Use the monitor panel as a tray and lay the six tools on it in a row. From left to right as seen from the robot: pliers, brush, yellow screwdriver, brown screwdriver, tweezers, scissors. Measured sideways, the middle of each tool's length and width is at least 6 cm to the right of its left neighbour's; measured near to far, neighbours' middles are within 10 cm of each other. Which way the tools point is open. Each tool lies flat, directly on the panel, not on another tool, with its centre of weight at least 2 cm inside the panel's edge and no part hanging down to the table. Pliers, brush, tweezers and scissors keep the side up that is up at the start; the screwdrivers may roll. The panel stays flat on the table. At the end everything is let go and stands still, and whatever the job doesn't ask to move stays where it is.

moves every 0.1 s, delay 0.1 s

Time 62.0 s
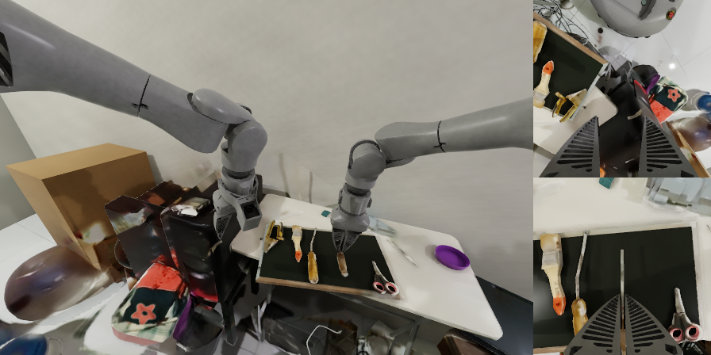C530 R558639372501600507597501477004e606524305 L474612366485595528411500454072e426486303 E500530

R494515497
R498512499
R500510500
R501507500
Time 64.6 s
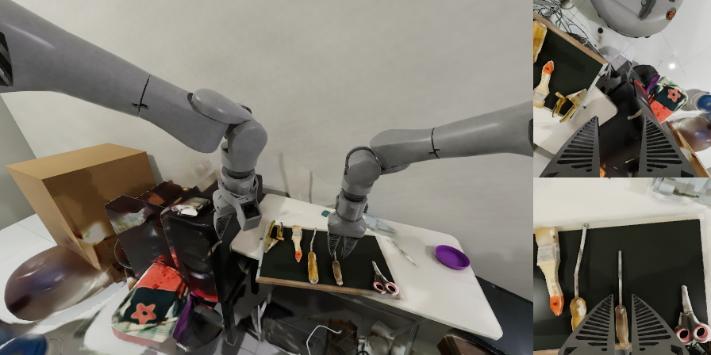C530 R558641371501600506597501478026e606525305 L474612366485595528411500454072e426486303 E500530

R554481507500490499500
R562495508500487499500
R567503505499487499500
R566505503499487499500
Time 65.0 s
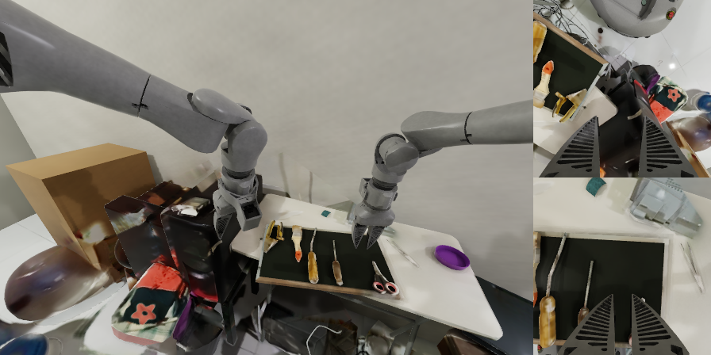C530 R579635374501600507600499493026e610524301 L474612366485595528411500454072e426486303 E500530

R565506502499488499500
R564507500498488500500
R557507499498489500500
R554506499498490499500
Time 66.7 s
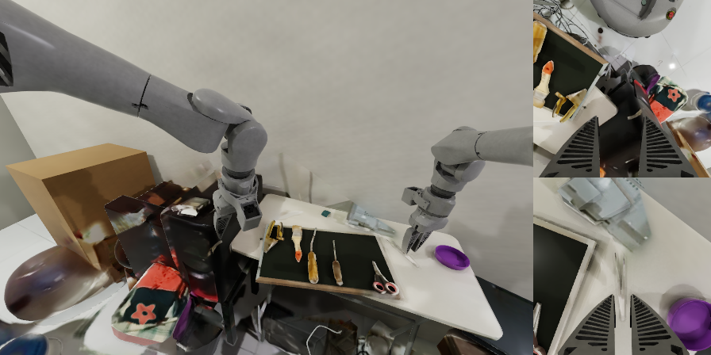C530 R623648379500600504597500523026e607537304 L474612366485595528411500454072e426486303 E500530

R498514499
R497510499
R496506500
R496503500
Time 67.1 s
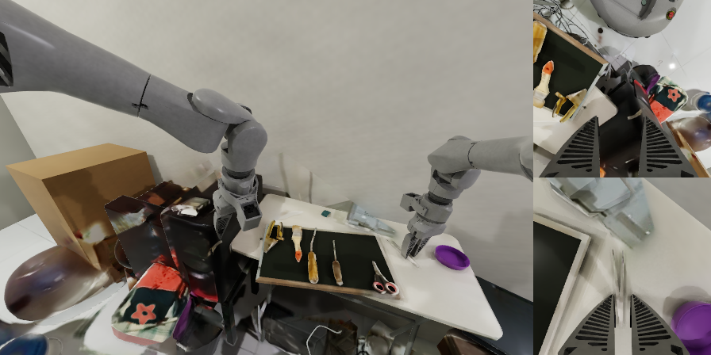C530 R624653378500600503597499523026e606541304 L474612366485595528411500454072e426485303 E500530

R496502501
R496502500
R496502500
R496502500
R496502500
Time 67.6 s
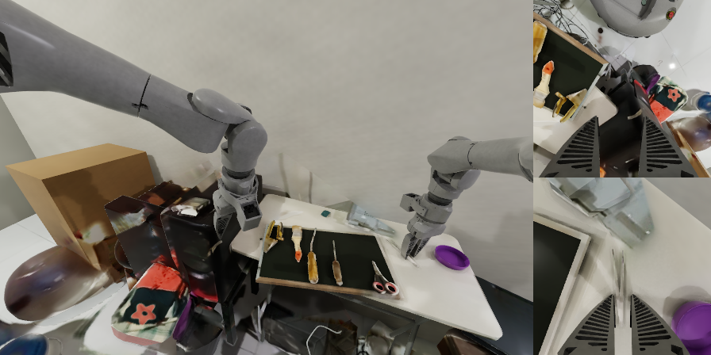C530 R624653378500600503597499523026e605541305 L474612366485595528411500454072e426485303 E500530

R496502500
R496502500
R496502500
R496502500
R496502500
R496502500
R496502500500500502473
R496502500500500502473
R499502500499500500491
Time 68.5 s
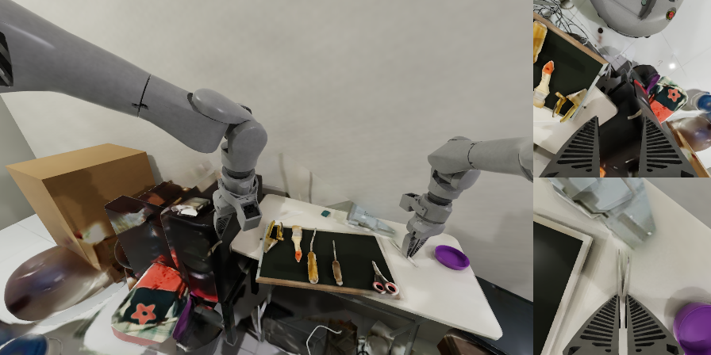C530 R623653379499600503597500523009e605541305 L474612366485595528411500454072e426485303 E500530

R499501500499500500491
R499501499500500500491
R501501498
R500501498
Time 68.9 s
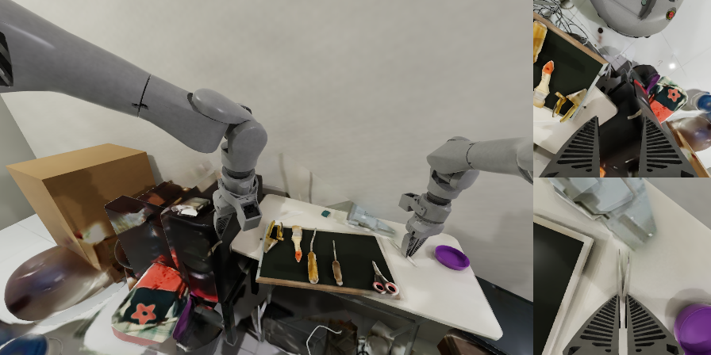C530 R622653379499600504597500523009e605541305 L474612366485595529411500454072e426485303 E500530

hold
hold
hold
hold
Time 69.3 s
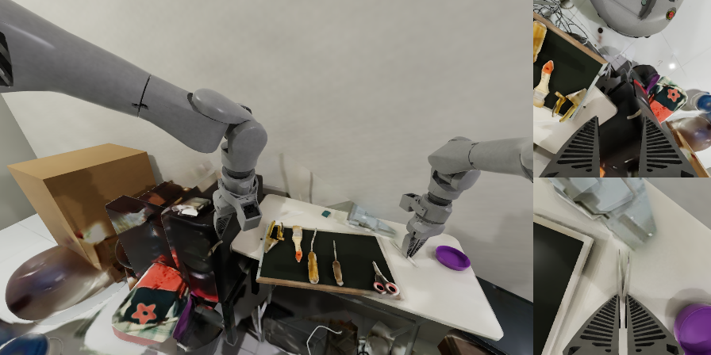C530 R623653379499600504597500523009e606541304 L474612367485595529411500454072e426485303 E500530

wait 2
R499489500
R499478500
R493470500
R487469498
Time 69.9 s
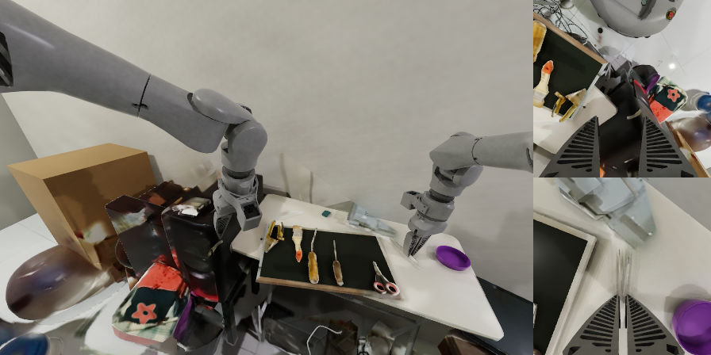C530 R622649377499600503597500523009e607538304 L474612366485595528411500454072e426485303 E500530

R475473493500504501491
R467477490501507501491
R457485483501509500491
R451490477500511500491
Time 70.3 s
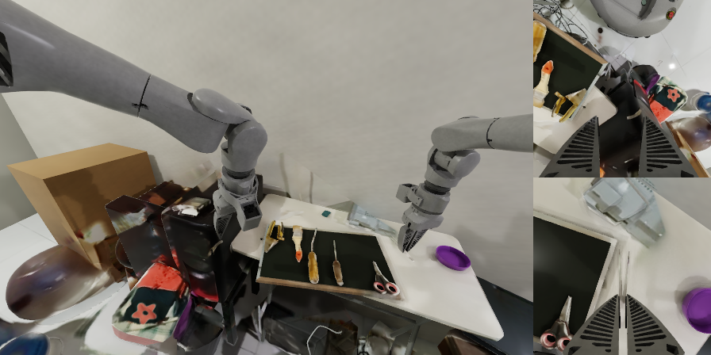C530 R611640374499600503599500517009e612531300 L474612366485595528411500454072e426485303 E500530

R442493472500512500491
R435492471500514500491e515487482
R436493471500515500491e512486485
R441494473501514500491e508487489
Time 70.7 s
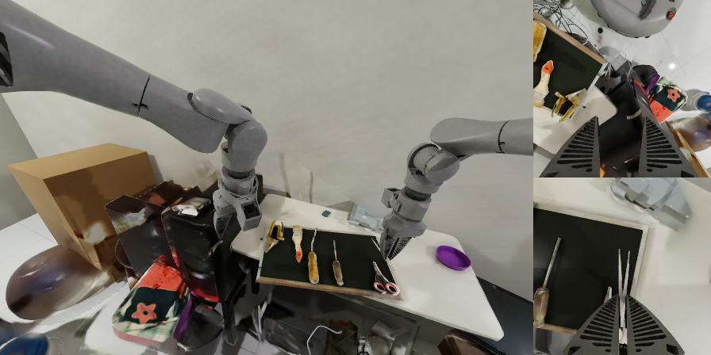C530 R591639364500600503600500502005e617528294 L474612366485595528411500454072e426485303 E500530

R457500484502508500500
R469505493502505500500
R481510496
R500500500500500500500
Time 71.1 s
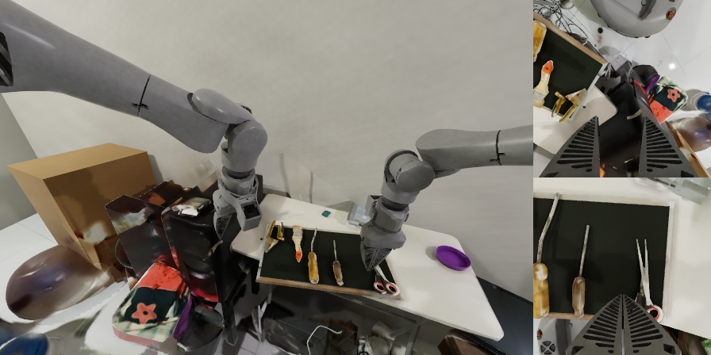C530 R574640356500600504600500491000e619526291 L474612366485595528411500454072e426485303 E500530

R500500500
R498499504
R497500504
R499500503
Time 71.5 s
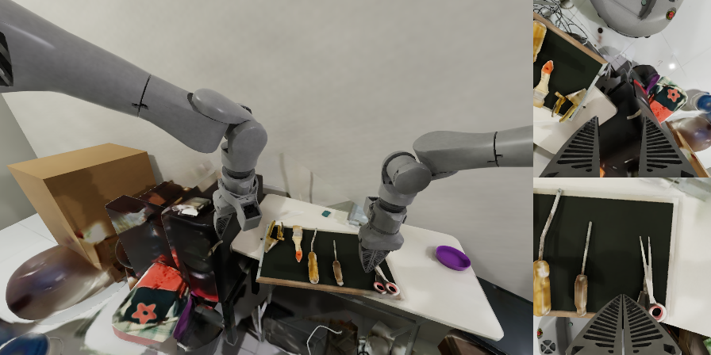C530 R574640355501600503600500491000e619526292 L474612366485595528411500454072e426485303 E500530

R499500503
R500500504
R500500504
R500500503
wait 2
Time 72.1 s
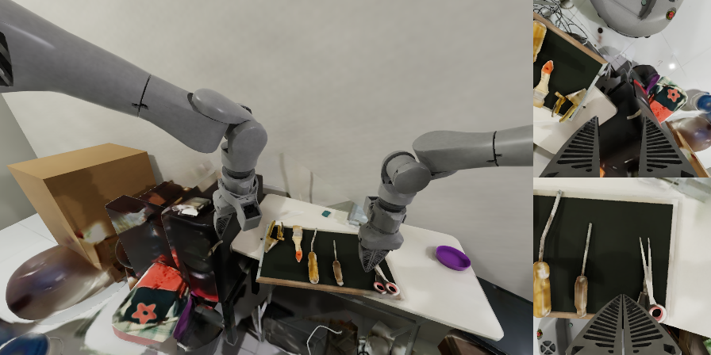C530 R574640356501600504600500491000e618525292 L474612366485595528411500454072e426485303 E500530

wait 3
R504500505500500500533
R508500511500499500533
R514499518500496500523
R520499524500495500500
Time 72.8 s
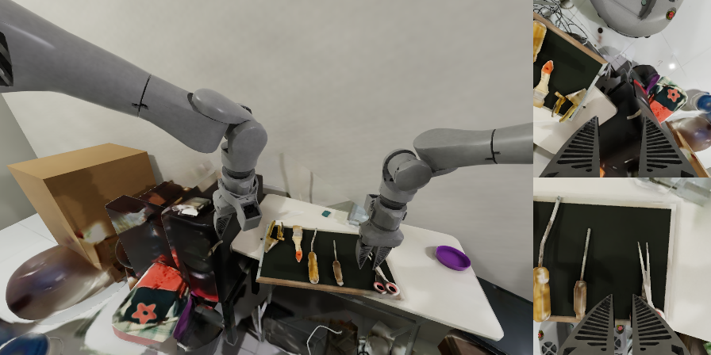C530 R575640359500600504600501492030e617525293 L474612366485595528411500454072e426485303 E500530

R523499526499495500500e486500516
R524499526499494499500e484503518
R522506523500495499500
R517515518499497499500
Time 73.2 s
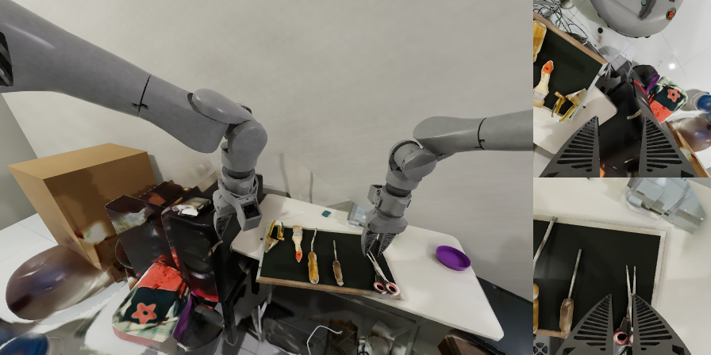C530 R583639370498600504600502499031e612527299 L474612366485595528411500454072e426485303 E500530

R511521508
R504521502
R502516499
R502511501
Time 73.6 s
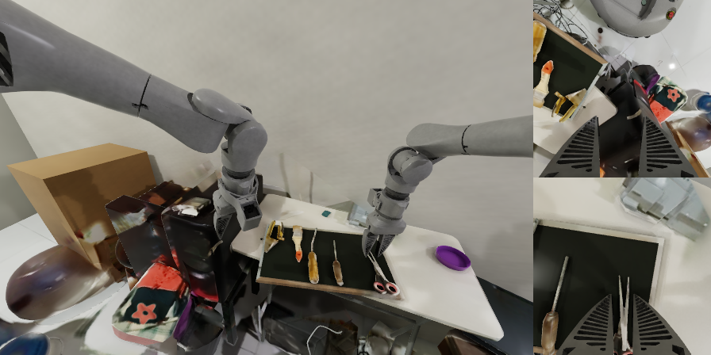C530 R587645373499600503600501500031e609531303 L474612366485595528411500454072e426485303 E500530

R502506501
R502503501
R502501501
R502501501
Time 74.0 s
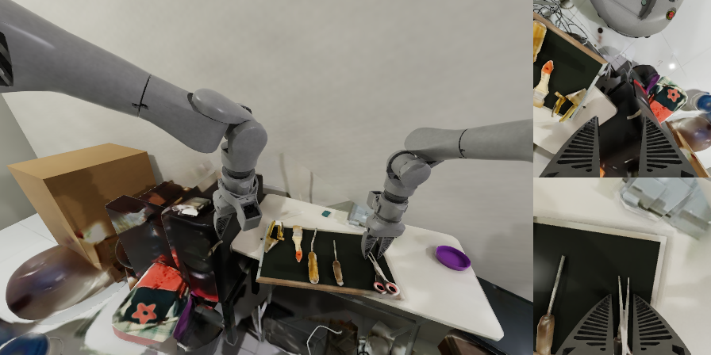C530 R587647373499600503600501500031e608532303 L474612366485595528411500454072e426485303 E500530

R502501501
R502501501
hold
hold
hold
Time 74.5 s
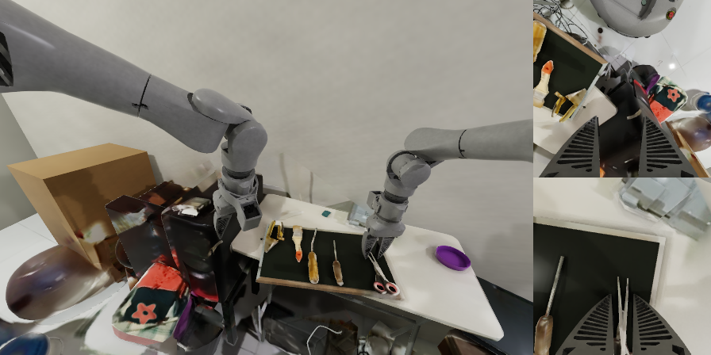C530 R587648374499600503600501501031e608532303 L474612366485595528411500454072e426485303 E500530

hold
R500501498
R501502496
R502502495
R504501496
R504501497
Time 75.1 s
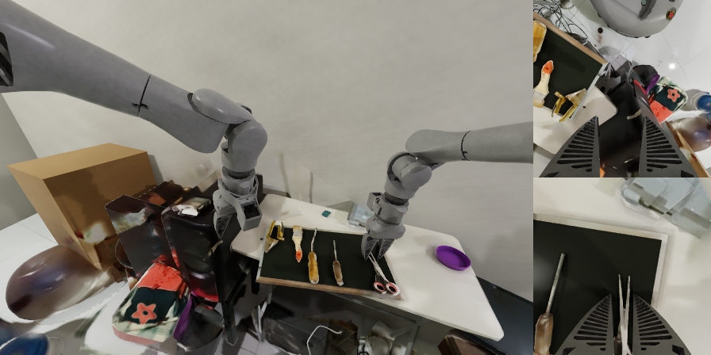C530 R587648373499600504600501501031e609532302 L474612366485595528411500454072e426485303 E500530

R503501497
R503501497
R504501497
R504501497
R503501497
R503501497
R503501497
R503501497
R503501497
R503501497
R503501497
R503501497
R503501497499499499468
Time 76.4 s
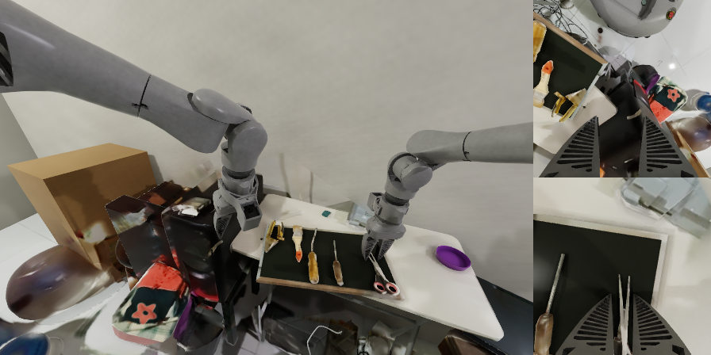C530 R587648373499600504600501501031e610532302 L474612366485595528411500454072e426485303 E500530

R503501497499499500468
R501500498500500500486
R502500499500500500487
R502500499500500500487
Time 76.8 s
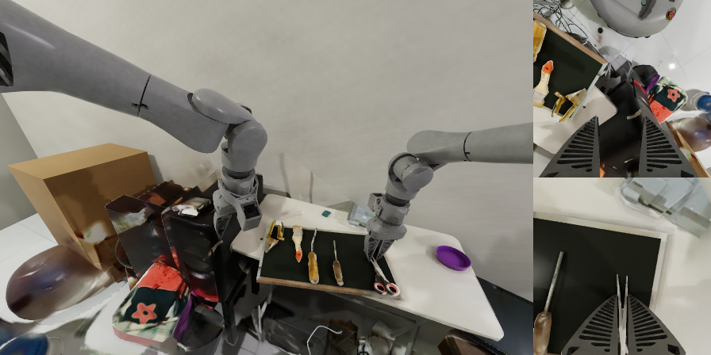C530 R587648372499600504600501501013e610532301 L474612366485595528411500454072e426485303 E500530

hold
hold
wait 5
R498493500
R497487500
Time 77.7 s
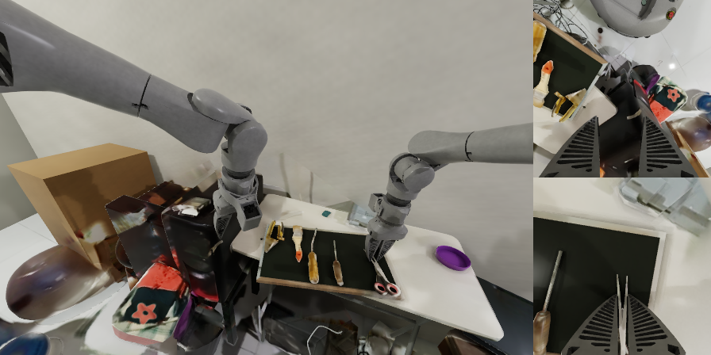C530 R588648372499600504600501501013e611532301 L474612366485595528411500454072e426485303 E500530

R488485497501503500490
R482487494502505500490
R475491493503508501490
R472494493504510501490
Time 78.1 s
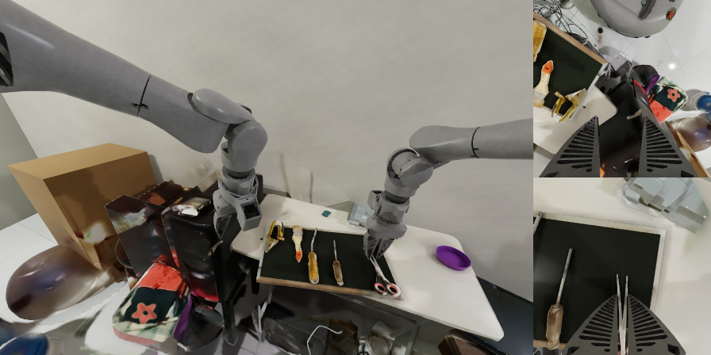C530 R584644369500600505600500497013e613529299 L474612366485595528411500454072e426485303 E500530

R476499493504508501490
R480502494503506501490
R487506496501504501490
R491507498
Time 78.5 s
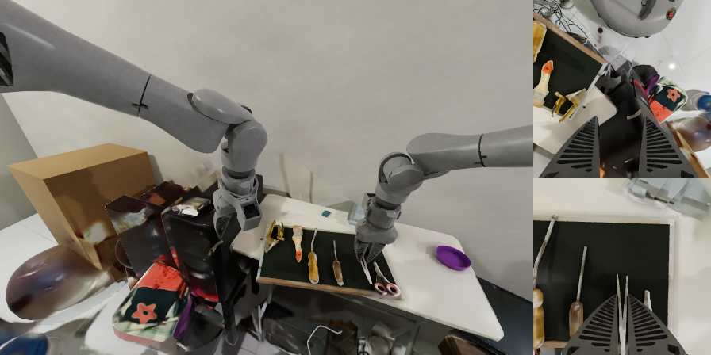C530 R576644367501600509599500487013e616528295 L474612366485595528411500454072e426485303 E500530

R494509497
R495509497
R497508498e497496503
R498507499e497495503
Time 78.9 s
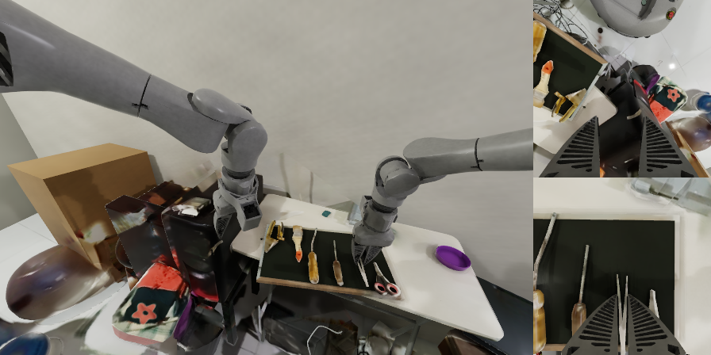C530 R574647365501600509599501486013e616528296 L474612366485595528411500454072e426485303 E500530

R497499505
R497498504
R498499502
R498499501
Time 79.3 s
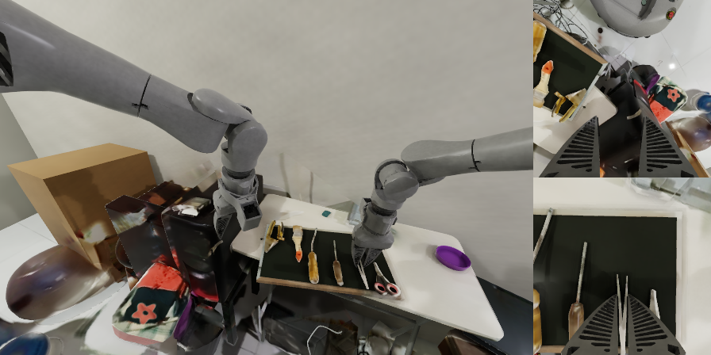C530 R574648365501600509599500487013e615527296 L474612366485595528411500454072e426485303 E500530

R497499502
R498500501
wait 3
R499500500500500500516
R499500500500500500516
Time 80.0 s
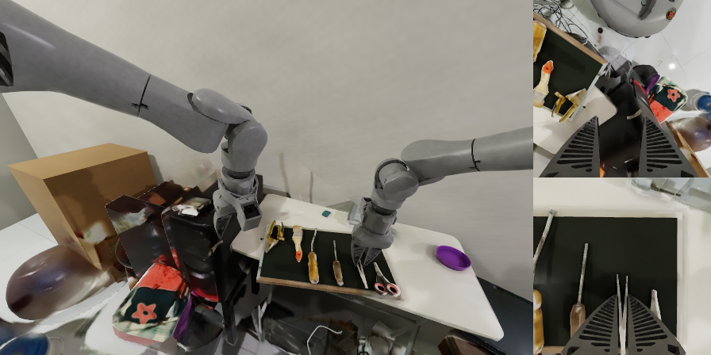C530 R574647366500600509599501486014e615527296 L474612366485595528411500454072e426485303 E500530

R500500500500500500514
hold
hold
hold
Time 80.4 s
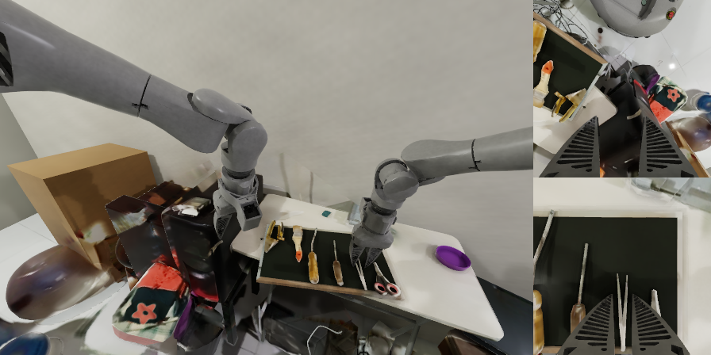C530 R574647366500600509599501486027e615527296 L474612366485595528411500454072e426485303 E500530

hold
R500490500
R500481500
R501467498
R502457495
R507452484
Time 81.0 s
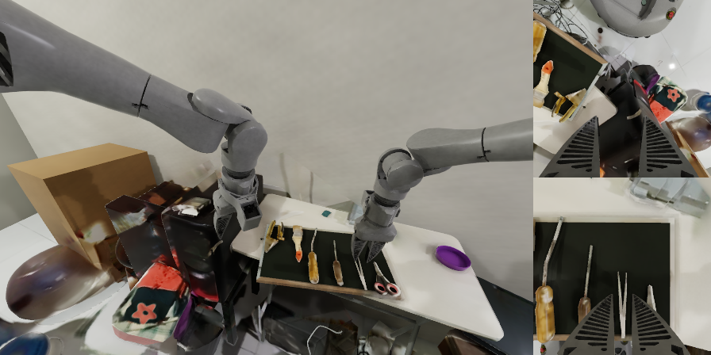C530 R574638365500600509599501486027e617523294 L474612366485595528411500454072e426485303 E500530

R512453474
R513460471e518477466
R512466472e516479467
R507469481
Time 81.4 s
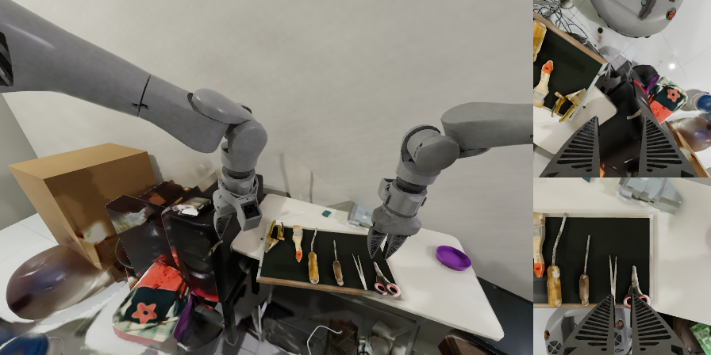C530 R579623353501600508599500486027e623516283 L474612366485595528411500454072e426485303 E500530

R506475485
R504487491
R501495497e500492495
Re499492499
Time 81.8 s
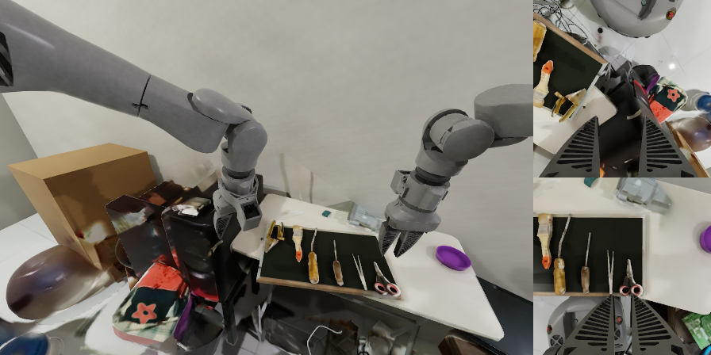C530 R581615348500600509599501486027e626514276 L474612366485595528411500454072e426485303 E500530

R500498502
hold
hold
hold
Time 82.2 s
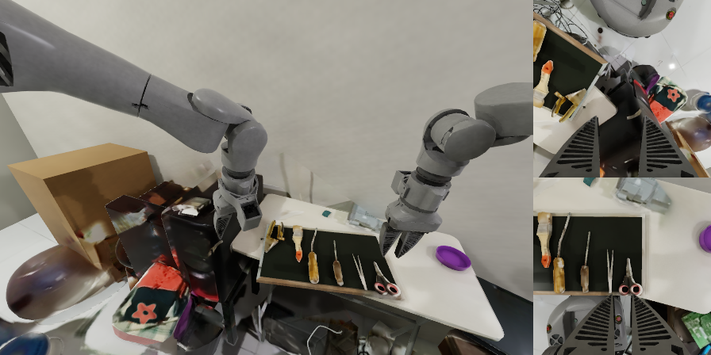C530 R581615348500600509599501486027e626512275 L474612366485595528411500454072e426485303 E500530

hold
hold
hold
hold
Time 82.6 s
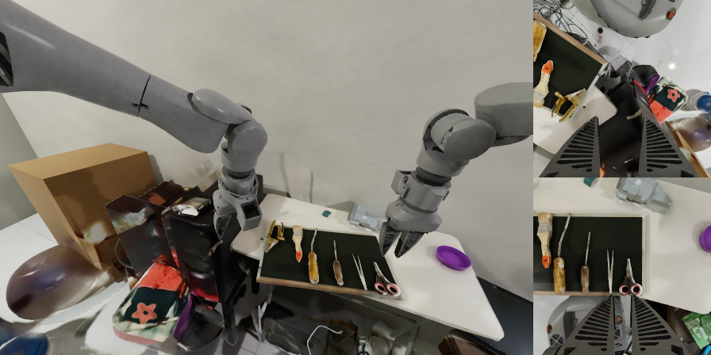C530 R581615348500600509599501486027e626512275 L474612366485595528411500454072e426485303 E500530

hold
hold
hold
hold
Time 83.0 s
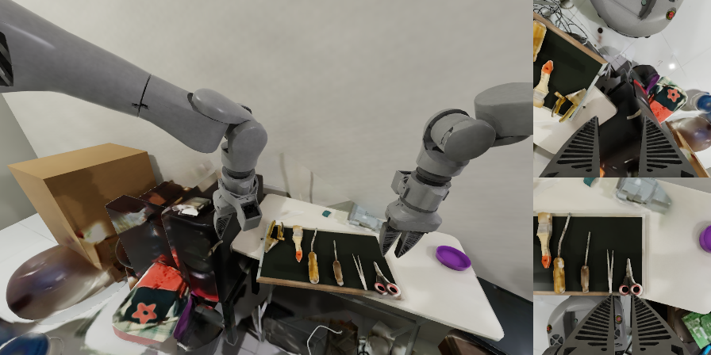C530 R581615348500600509599501486027e626512275 L474612366485595528411500454072e426485303 E500530

hold
hold
hold
hold
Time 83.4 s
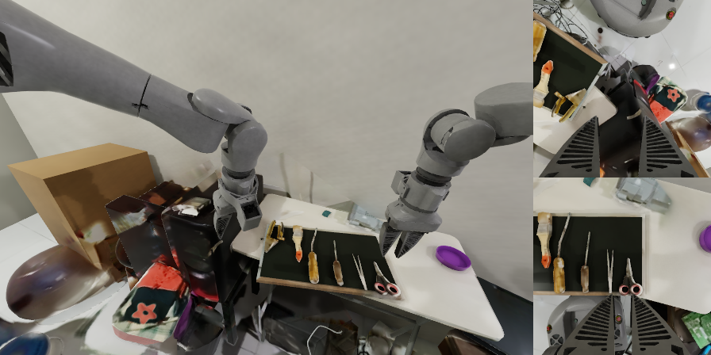C530 R581615348500600509599501486027e626512275 L474612366485595528411500454072e426485303 E500530

done
